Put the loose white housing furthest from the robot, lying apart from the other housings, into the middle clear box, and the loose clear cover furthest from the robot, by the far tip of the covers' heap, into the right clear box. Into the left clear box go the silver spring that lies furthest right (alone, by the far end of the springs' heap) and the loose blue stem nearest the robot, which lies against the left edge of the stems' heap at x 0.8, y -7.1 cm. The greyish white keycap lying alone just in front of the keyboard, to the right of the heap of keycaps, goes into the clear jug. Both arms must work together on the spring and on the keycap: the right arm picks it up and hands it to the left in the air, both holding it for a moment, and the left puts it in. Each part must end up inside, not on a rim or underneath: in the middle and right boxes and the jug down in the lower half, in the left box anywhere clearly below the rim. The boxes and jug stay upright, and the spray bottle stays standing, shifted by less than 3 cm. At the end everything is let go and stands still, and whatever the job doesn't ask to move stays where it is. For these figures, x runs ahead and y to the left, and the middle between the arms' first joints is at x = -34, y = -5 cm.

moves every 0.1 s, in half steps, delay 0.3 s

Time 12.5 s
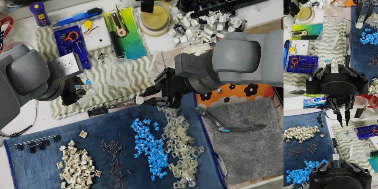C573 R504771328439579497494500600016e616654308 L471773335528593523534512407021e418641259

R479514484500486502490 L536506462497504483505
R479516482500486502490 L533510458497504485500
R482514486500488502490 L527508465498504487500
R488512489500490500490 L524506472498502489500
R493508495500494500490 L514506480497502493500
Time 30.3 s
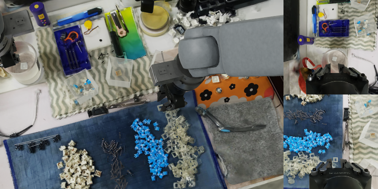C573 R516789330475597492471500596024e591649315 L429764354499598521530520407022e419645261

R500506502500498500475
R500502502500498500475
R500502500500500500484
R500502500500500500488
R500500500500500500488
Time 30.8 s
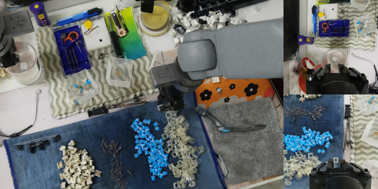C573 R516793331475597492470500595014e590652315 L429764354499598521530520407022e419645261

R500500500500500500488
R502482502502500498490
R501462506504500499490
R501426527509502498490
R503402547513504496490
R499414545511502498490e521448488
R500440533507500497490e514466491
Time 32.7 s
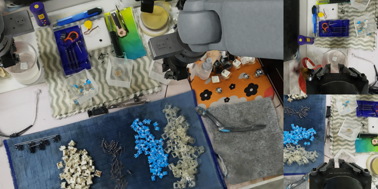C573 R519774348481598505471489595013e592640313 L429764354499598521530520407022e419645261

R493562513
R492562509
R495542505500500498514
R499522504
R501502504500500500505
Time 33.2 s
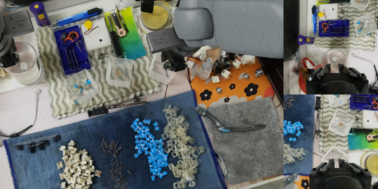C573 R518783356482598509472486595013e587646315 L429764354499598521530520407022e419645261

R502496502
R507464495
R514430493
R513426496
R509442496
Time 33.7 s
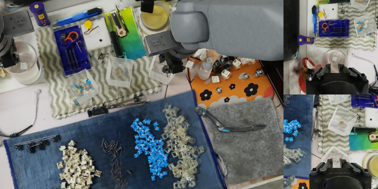C573 R518785356482598509472487595021e585649315 L429764354499598521530520407022e419645261

R505472495
R502492498
hold
R502502498
hold
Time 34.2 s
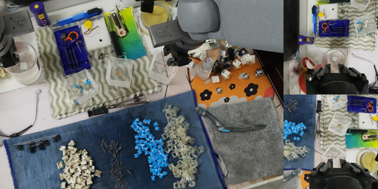C573 R520772356482598509471486595020e590639313 L429764354499598521530520407022e419645261

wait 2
R497502493500508500500
R493502486500514498500
R481502472498522498500
R472502464498532500500
R468502457498536500500e479498502
R468504455496536499500e473496501
R473502460498534498500
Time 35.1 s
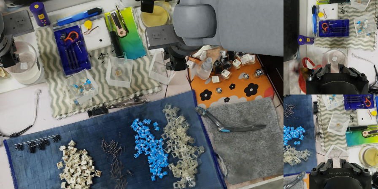C573 R519773353485598511486487598020e590640313 L429764354499598521530520407022e419645261

R471500462498536500500
R470504457496534499500e448476496
R473502462498534498500e448480496
R474500466498536498495
R473502462498536500495
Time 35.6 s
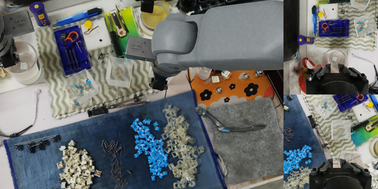C573 R512774341490599512521491597020e584640314 L429764354499598521530520407022e419645261

R469502461498536502500e462494497
R470504457496536501500e458492496
R474500464498534498500
R472500466500536500500
R467502461498536502500e498536508
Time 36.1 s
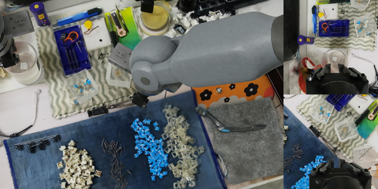C573 R505775331494599511553494584016e575639313 L429764354499598521530520407022e419645261

R471504460496536501500e512554513
R468504457495538503500
R467502459497538504500
R471508462497536504500e520586510
R473516462497536504500e535616511
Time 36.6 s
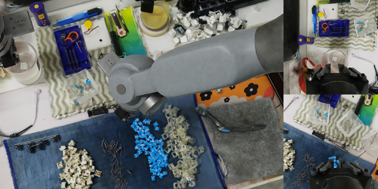C573 R499776322498599510579495562016e572645314 L429764354499598521530520407022e419645261

R478530465495538505495
R481532472495534503495
R490524488498524502500e509570494
R488520487498520502500e514572493
R492520490498520502500
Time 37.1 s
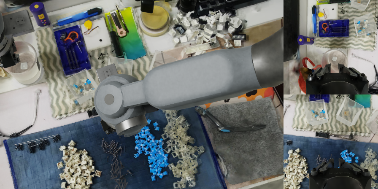C573 R494779314499600509595498532013e575663315 L429764354499598521530520407022e419645261

R491518492498516502500
R495514497500514502500e513554488
R495510495500512502500e517564487
R496510489498510502500
R495508495498508502500
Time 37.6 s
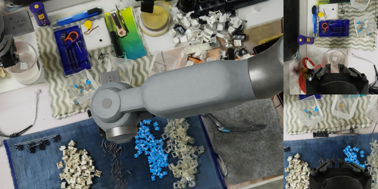C573 R492784312500600508599499517011e576675314 L429764354499598521530520407022e419645261

R496508499500510500500e507540487
R496510497500510500500e507548485
R496508491498508502500
hold
R499500504
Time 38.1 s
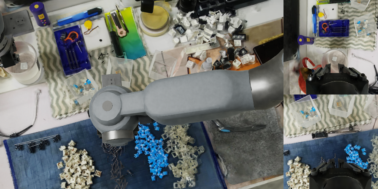C573 R491787311500600508600499509011e578685312 L429764354499598521530520407022e419645261

R499500504
hold
hold
hold
hold
R499508504
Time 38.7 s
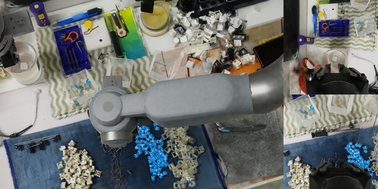C573 R491787310500600507600500506011e579689310 L429764354499598521530520407022e419645261

R501518506
R499526504
R500530500e503532486
R500524498e503532486
R499516494
R498506498500498500488
R500504498500498500488
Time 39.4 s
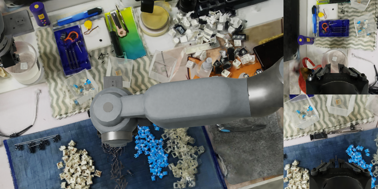C573 R491792312500600508600500506011e579692309 L429764354499598521530520407022e419645261

R501502496500500500494
hold
hold
hold
R500492498500496500498 L516502491499500496500
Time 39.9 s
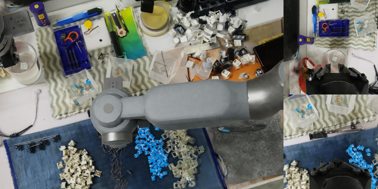C573 R491793311500600508600500506002e579694309 L429764354499598521530520407022e419645261

R500480500502494500498 L533504480500500492500
R501478504504486501498 L551504467499502485500
R500480508506482501498 L563504459500502482500
R502484509508480502498 L567506458500502482500
R501488506506486501498 L549504471498502487500
R501490506506486501498 L549504471498502487495
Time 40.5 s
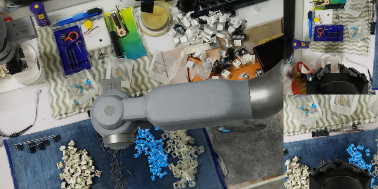C573 R491791311499600509599500513002e580692309 L436764349505598521532518407022e417645258

R500492508508480502498 L556504466499502484495
R503492507508478502498 L566506456500502482500
R503492505506486501498 L549506469498502487500
R501492506505484503498 L549508467498502487500
R498492508507478504498 L558506465499502484500
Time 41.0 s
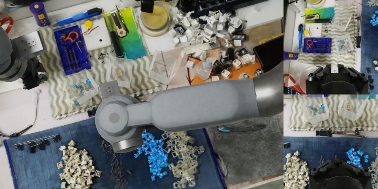C573 R491789312496599514596500529002e582689310 L449765341519596520533513407018e411645253

R502492509509478504498 L568508454500504482500
R501492504505486503498 L547506467498504487500
R503492505506484501498 L549508467498504487495
R500490508507480504498 L556510464499502484495
R503492507507478504498 L566514454500502482500
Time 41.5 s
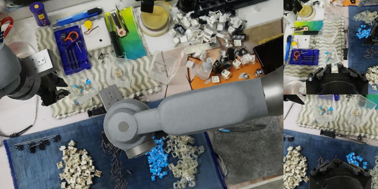C573 R491788313491598518590500545002e585687311 L462767332531593519533509406017e407648249

R503494507505484503498 L545510468498502487500
R501492506505484503498 L547512469498504487500
R503490507505480505498 L555516468501504484500
R503492507505478505498 L562520457500504482500e487540485
R505494507505486503498 L541514467498502487500e490532488
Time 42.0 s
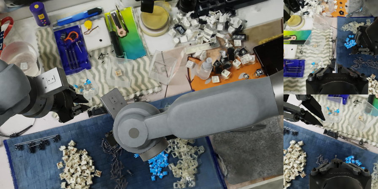C573 R492787313485596521581500559002e588684312 L474769324542589518532504405013e404652245

R503492507507480505498 L535510478500502490500
R500490508509470508498e521464506 L534508482500502490500
R506492509505480503498e513460509 L526510483499502494500
R506490509505478505498 L510504492
R500488508508468510498
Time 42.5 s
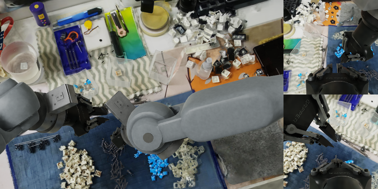C573 R491786314475594522568501573002e593681312 L485772317553583517530501405013e403658243

R508490512508464510498
R506490509506464509498e522448504
R508488512506466511498e518442503
R507486516506464511498
R507490514506464511498
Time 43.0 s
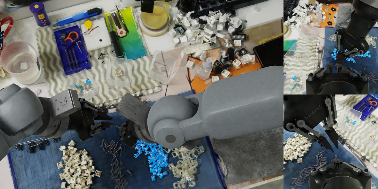C573 R492784315463591518545501589002e599674312 L487773316554582517529500404013e403659243

R507490518506466511498
R507490518504466511498
R506488520504466513498
R506488522502466513498
R506490520502466513498
